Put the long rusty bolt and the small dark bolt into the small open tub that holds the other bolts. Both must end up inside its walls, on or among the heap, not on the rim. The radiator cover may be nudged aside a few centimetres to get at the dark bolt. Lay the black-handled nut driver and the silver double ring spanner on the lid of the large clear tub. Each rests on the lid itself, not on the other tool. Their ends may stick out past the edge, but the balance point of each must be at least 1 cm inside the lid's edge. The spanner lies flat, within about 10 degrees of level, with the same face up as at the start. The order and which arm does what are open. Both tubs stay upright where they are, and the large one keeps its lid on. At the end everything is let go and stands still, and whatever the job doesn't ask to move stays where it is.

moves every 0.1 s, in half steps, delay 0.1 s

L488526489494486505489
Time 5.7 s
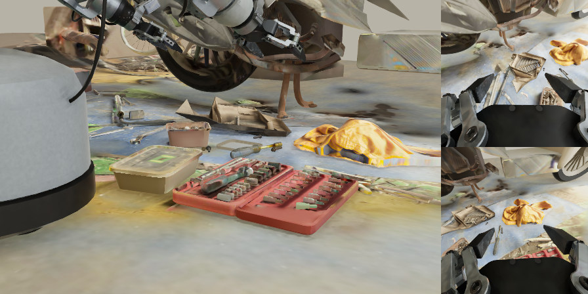C515 R532523495558555560572500431102e436469377 L471525578573557539548499412102e335472511

L476552478488474511489
L474564464482470512482e525512457
L473566469482470515488e525512468
L477564467484472516482
L480560466485470511487
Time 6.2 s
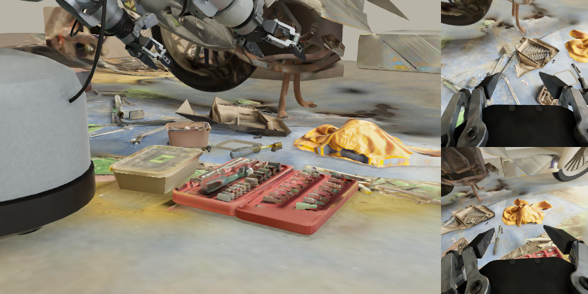C515 R532523495558555560572500431102e436469377 L463540573553570548570497428078e341475501

L477562467483470510482e538512466
L475566470484470513488e537512482
L489536485491484509493
L494530481491486506488
L484536484490480508489e522510500
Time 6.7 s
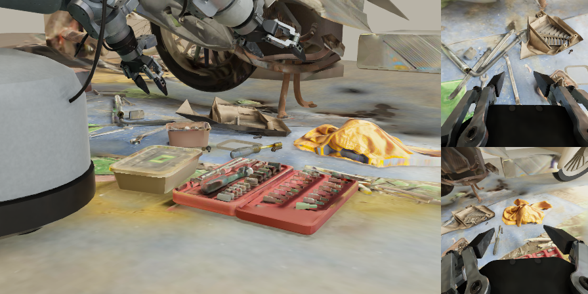C515 R532523495558555560572500431102e436469377 L458552567535579550584497446058e350478493

L488540479490482508492e518510513
L496520492497492505500
L497518490496492502489
L494518491495490504489e504508522
L494520491495490504493e499508536
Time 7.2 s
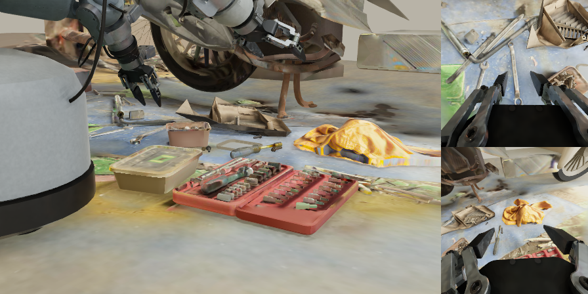C515 R532523495558555560572500431102e436469377 L454560563525584548591497458042e353479494

L500512497498494503500
L499514492496496502500
L497514493496494502500e499506529
L495514494498494503500e497506539
L500510497498496503500
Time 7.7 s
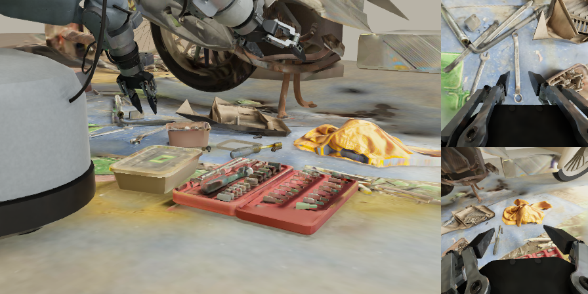C515 R532523495558555560572500431102e436469377 L453563562520586548593499463040e353480500

L502506494
Le496502527
Le493502527
L503498502
L504500498
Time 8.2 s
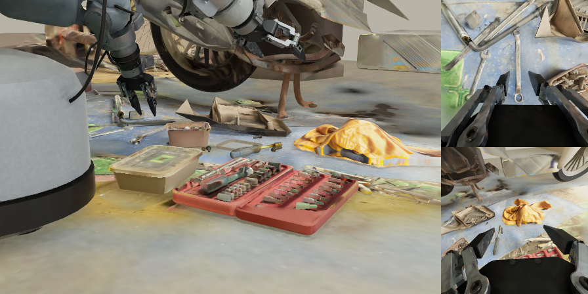C515 R532523495558555560572500431102e436469377 L453564562518587546593499464040e354481504

hold
hold
L507522515
L512544528
L509556536e518510561
L508558537e520508570
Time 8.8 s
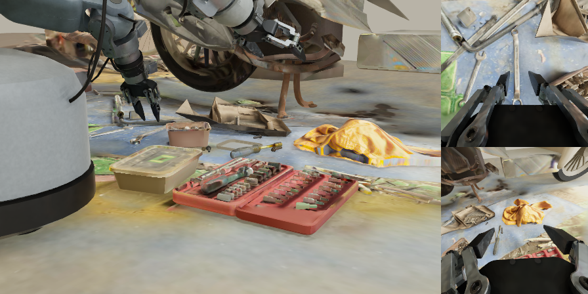C515 R532523495558555560572500431102e436469377 L455571565519587546594498465040e356482508

L508542530
L507530515
L503514507500498500460e504500525
L500504503500498500460e500500522
L502500501502502501472
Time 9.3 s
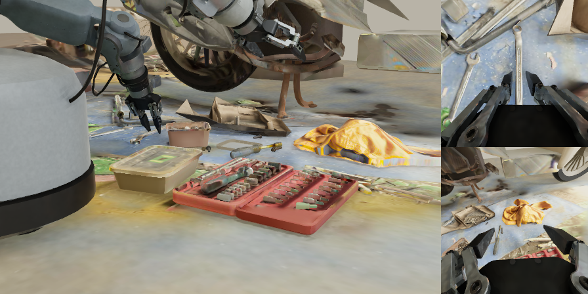C515 R532523495558555560572500431102e436469377 L456577570518586547594499465014e358483517

L501500498500502500486
L500500500500500500486
L500500500500500500486
L500474500
L500450500
L504414501
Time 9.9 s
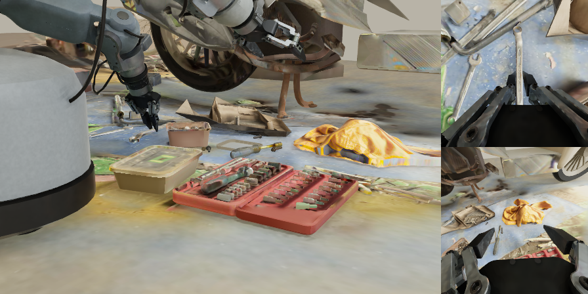C515 R532523495558555560572500431102e436469377 L455573569518587547593500465014e357483518

L503394502e478490521
L508428503e486494524
L509472504
L505496496
hold
